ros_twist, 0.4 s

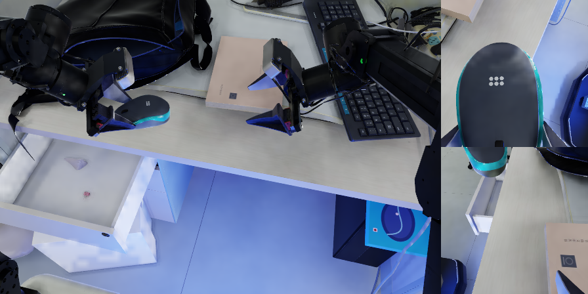R 416 -8 444, -14 87 -48, 99 14 -3, 87. L 343 218 443, 28 -57 -77, -90 -44 0, 62. Camera -25 -39 935, 55 12 -83, 22 -98 0

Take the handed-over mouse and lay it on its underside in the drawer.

right_twist: {linear: {x: 0.049, y: -0.115, z: 0.023}, angular: {x: -0.37, y: 0.07, z: -0.83}}
right_gripper: {position: 0.088}
left_twist: {linear: {x: -0.134, y: 0.146, z: -0.074}, angular: {x: 0.02, y: 0.03, z: 0.92}}
left_gripper: {position: 0.021}
